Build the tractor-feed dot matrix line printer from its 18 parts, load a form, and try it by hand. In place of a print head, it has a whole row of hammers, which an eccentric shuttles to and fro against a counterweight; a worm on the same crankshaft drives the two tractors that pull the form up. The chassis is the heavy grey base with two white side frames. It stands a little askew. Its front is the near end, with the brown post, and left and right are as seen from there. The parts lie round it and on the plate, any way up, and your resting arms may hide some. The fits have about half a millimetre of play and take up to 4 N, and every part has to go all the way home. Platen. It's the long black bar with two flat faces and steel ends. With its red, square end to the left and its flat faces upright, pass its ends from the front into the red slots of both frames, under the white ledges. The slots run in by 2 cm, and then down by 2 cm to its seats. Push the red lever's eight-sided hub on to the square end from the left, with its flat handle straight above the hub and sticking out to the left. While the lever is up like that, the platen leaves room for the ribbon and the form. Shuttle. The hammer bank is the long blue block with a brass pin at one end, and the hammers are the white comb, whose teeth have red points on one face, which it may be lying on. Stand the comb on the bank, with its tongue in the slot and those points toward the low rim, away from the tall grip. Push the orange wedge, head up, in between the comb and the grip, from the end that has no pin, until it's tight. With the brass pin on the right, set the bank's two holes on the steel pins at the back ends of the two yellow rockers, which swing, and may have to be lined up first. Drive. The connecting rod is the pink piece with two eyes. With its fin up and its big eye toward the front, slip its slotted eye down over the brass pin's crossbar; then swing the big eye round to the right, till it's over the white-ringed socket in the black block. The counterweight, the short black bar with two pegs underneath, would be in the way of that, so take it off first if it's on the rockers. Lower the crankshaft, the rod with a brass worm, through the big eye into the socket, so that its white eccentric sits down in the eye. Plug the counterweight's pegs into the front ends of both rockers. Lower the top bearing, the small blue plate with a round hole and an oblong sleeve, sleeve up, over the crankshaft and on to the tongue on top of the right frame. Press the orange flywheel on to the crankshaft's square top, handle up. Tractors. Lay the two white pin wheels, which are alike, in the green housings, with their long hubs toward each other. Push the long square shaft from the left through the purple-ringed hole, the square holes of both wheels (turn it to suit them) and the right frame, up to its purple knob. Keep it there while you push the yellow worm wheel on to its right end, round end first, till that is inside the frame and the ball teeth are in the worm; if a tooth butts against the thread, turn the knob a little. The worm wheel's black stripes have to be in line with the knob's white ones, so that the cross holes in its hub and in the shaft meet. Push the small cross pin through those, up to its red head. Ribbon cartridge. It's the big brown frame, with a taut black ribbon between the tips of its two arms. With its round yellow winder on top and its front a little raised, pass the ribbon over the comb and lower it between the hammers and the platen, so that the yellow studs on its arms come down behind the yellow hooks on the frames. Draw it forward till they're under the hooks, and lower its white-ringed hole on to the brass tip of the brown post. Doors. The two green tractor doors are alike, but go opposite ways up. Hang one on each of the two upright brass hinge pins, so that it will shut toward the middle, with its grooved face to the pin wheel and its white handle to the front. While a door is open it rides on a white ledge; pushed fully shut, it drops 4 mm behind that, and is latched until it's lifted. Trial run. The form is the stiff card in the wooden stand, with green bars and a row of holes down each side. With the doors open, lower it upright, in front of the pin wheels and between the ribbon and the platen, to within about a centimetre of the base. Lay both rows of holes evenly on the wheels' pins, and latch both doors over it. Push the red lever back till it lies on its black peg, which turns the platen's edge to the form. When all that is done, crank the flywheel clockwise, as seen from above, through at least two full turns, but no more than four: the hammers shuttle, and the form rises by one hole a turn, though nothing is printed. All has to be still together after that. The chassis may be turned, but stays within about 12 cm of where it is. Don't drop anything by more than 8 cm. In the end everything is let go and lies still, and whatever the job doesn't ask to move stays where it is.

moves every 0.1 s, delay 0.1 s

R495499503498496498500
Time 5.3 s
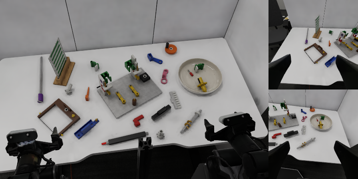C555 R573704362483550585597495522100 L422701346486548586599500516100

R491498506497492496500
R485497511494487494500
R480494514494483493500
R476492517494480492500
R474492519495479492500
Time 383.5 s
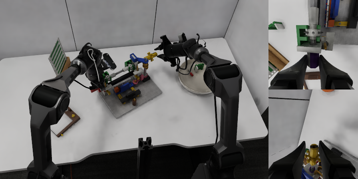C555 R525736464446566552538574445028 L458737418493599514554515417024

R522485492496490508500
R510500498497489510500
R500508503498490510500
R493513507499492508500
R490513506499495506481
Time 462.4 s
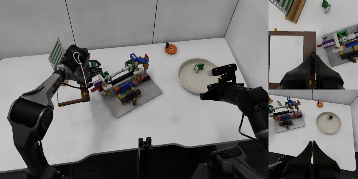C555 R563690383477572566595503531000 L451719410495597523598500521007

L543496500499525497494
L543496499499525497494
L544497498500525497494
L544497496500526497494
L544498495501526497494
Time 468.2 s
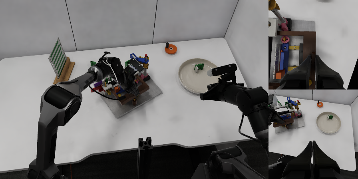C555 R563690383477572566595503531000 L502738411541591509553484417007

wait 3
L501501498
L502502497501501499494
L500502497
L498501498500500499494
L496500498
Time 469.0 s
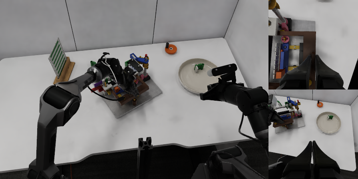C555 R563690383477572566595503531000 L501738410542590510553484417007

L495500498
L497500499
L498501499
L499502499499500501494
L501503499499500502494
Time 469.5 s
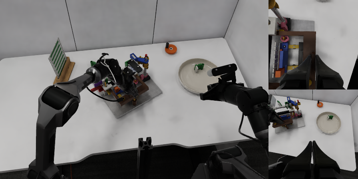C555 R563690383477572566595503531000 L501738409543590510553484417007

L501504499498500503494
L500505500498500503494
L500506499497500504494
L501507498497500504494
L501507497496500504494
L501507497496501504494
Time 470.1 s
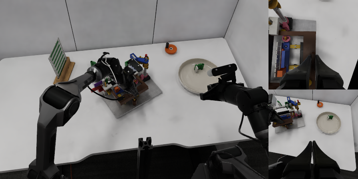C555 R563690383477572566595503531000 L501738410541591510554485417007

L501508497497501504494
L502509497497501504494
L502510498497501504494
L503511499497501504494
L502509498497501503494
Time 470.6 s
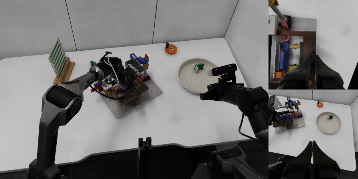C555 R563690383477572566595503531000 L501739411538592508554484417007

L501507498498500503494
L501505497
L501504497
L501504498
L501504498
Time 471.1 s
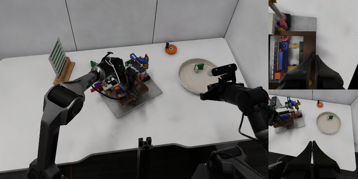C555 R563690383477572566595503531000 L501741411537593507555484418007

L501503498
L500502498
L500502498
L500502499
hold
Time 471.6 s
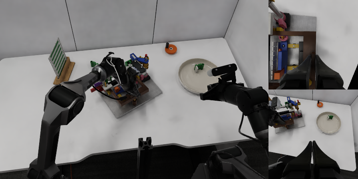C555 R563690383477572566595503531000 L502741410535593506555485418007

hold
L500500500498500499494
L500499501498500498494
L502499498
L504499494
L505500492
L506500490
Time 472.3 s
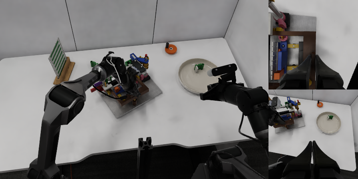C555 R563690383477572566595503531000 L502741410536593505554484418007

L505500492
L504500494
L503501496
L503501496500500500494
L502502497501500501494
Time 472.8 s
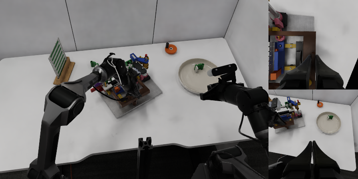C555 R563690383477572566595503531000 L503741409536593505554484417007

L502503497502499501494
L502503498503500502494
L502503498503500502494
L501503498502500502494
L501503498502500502494
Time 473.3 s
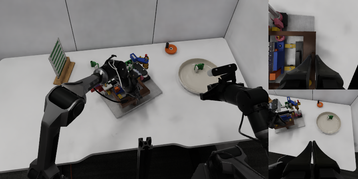C555 R563690383477572566595503531000 L503742408534594508555487417007

L501503498502500502494
L501503498503500502494
L501504498503500502494
L501504498503500502494
L501504498502500502494
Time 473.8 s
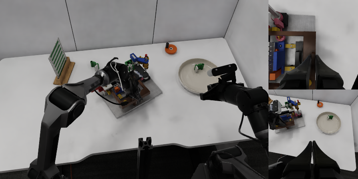C555 R563690383477572566595503531000 L503743408532594512555492417007

L501504499502500502494
L501504499503500502494
L502504498503500502494
L502505499503500502494
L501505499503500503494
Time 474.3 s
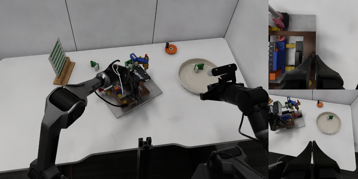C555 R563690383477572566595503531000 L503744408530594515555496417007

L501505499503500502494
L501505499503500502494
L501504499
L501503499
L501503499
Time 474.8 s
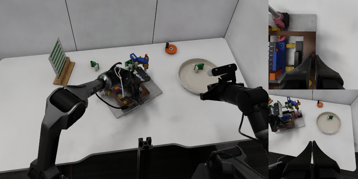C555 R563690383477572566595503531000 L503745408528594518555500417007

L501503499
L501503499
L501502499
L501502499
L501502500
L501502500
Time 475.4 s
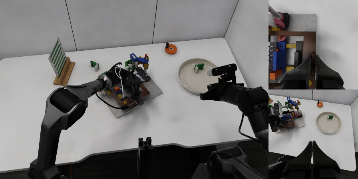C555 R563690383477572566595503531000 L503745408527594519555501417007

L501502500
L501502500
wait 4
L500501499
L500500500
L500500500500500500514
L500500499500500500509
L500500500500500500505
L497497503
L497497503
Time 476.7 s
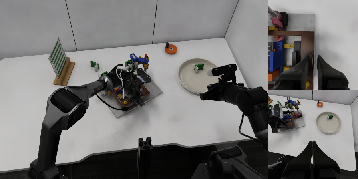C555 R563690383477572566595503531000 L504746407527594519556500417016

L497497503
L493486501
L488475499
L488460500
L490448503501499499500
L485449519506494499500
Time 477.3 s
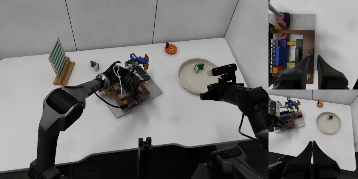C555 R563690383477572566595503531000 L502741406527595518556500417016

L477453533510489500500
L471467541512486500500
L467477543513485501500
L472484536511488500500
L473484537513488499500
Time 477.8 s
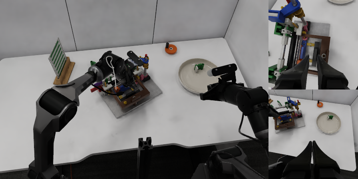C555 R563690383477572566595503531000 L494728417523592531566508425016

L473484539514488499500
L474485535513489499500
L472485535514489498508
L469486537514489498508
L472486533514490498500
